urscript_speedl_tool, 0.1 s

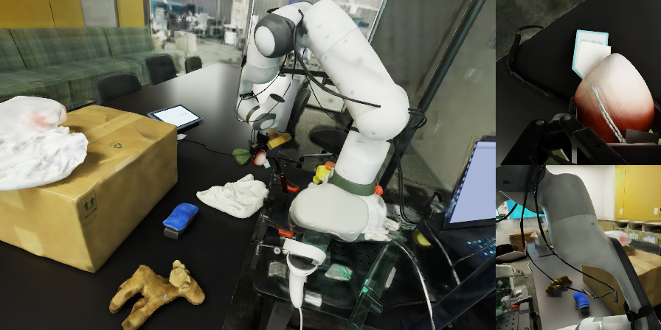R 149 597 1075, -5 96 26, -72 15 -68, 67. Camera 647, 8 52 85, 99 -16 0

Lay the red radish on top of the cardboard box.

speedl(in_tool([-0.016, 0.017, -0.078, 0.00, 0.00, 0.00]), a=5)
rq_move(178)
